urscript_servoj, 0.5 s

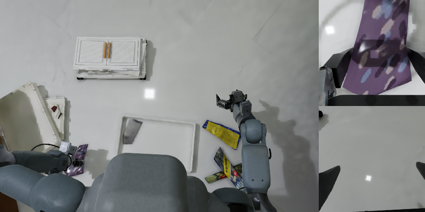R joints -71 60 33 93 18 -29 -20, 536 -326 224, 78 22 -59, 28 -96 0, 101. L joints 12 -22 99 -90 -98 5 -16, 183 420 10, 10 -1 -100, -13 -99 0, 74. Camera 36 -27 1518, 30 2 -95, 5 -100 0
servoj([-1.2394, 1.0487, 0.5797, 1.6284, 0.3197, -0.4995, -0.3489]) # right
rq_move(0) # right
servoj([0.2165, -0.3771, 1.7192, -1.5785, -1.7098, 0.0855, -0.2816]) # left
rq_move(70) # left

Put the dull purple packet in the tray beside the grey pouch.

servoj([0.1690, -0.3090, 1.7152, -1.6624, -1.6864, 0.1319, -0.3082]) # left
rq_move(107) # left
